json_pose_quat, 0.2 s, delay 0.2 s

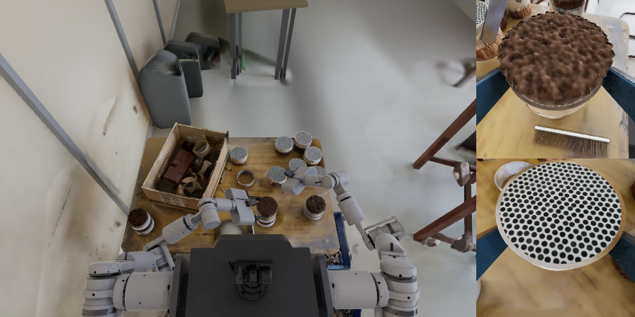R 577 -185 109, 46 48 -74, 72 -69 0, 86. L 397 -75 160, 21 -73 -64, -96 -28 0, 87. Camera -121 28 1362, 55 0 -84, -1 -100 -1
{"right": {"position": [0.577, -0.185, 0.109], "rotation": [0.139, -0.858, -0.368, -0.330], "gripper": 0.086}, "left": {"position": [0.397, -0.075, 0.160], "rotation": [0.252, 0.725, -0.545, 0.338], "gripper": 0.087}}

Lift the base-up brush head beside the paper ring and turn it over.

{"right": {"gripper": 0.082}, "left": {"position": [0.399, -0.075, 0.155], "rotation": [0.251, 0.724, -0.546, 0.339], "gripper": 0.084}}
